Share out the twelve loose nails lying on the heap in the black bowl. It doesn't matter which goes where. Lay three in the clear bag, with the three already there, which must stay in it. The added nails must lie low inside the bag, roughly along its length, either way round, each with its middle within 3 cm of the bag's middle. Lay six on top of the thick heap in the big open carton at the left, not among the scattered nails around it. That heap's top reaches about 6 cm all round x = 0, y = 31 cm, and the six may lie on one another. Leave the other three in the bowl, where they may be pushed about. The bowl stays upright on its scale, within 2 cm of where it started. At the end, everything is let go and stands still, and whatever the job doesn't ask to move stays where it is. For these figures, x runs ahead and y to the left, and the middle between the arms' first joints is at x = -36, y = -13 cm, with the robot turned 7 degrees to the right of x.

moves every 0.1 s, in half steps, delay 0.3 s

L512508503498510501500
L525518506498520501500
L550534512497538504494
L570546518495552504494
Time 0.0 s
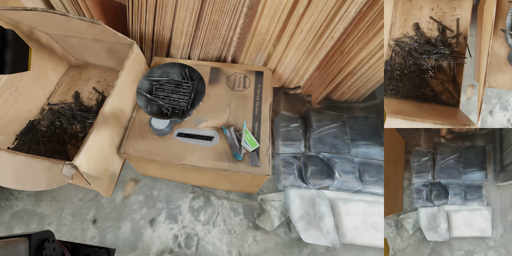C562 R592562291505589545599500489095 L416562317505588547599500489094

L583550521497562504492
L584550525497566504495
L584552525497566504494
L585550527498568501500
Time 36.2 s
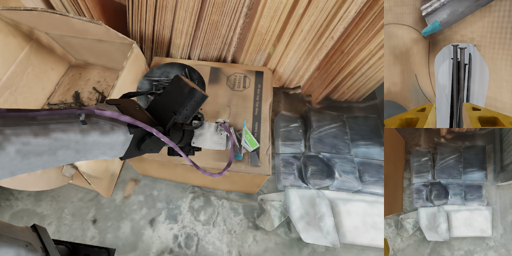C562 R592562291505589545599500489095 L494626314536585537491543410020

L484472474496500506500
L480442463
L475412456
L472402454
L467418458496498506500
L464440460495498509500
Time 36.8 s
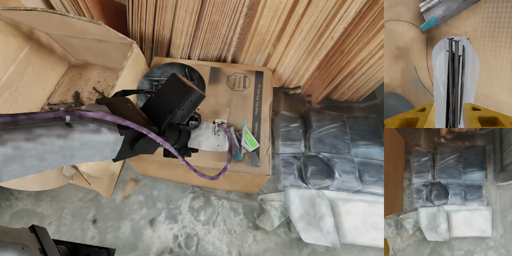C562 R592562291505589545599500489095 L492620311535586537491543410020

L470476470492498511500
L477498480492498511500
L485508492493498510500
L491506495496498506500
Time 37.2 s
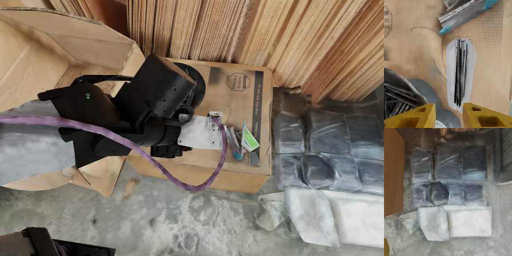C562 R592562291505589545599500489095 L490605306538584539492545411020

L496502497
L498502501
hold
hold
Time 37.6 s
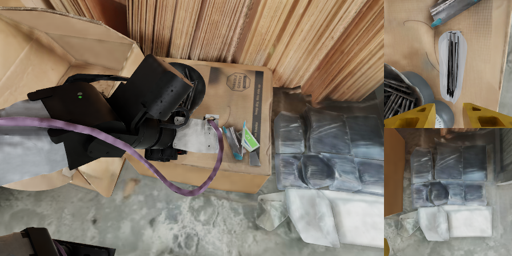C562 R592562291505589545599500489095 L488605304535586537491542410020

hold
hold
hold
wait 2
L499504498
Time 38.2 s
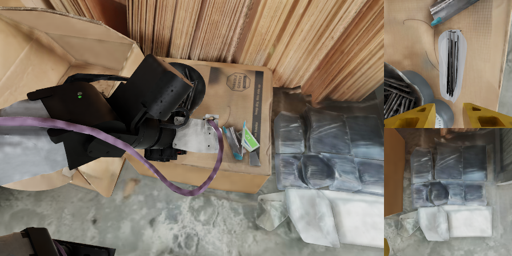C562 R592562291505589545599500489095 L488605304534586537491542410020

L499504498
hold
hold
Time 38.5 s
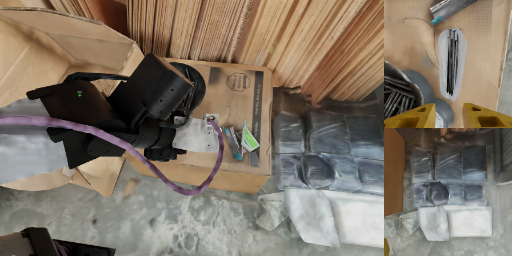C562 R592562291505589545599500489095 L487605304534587537491542410020

done
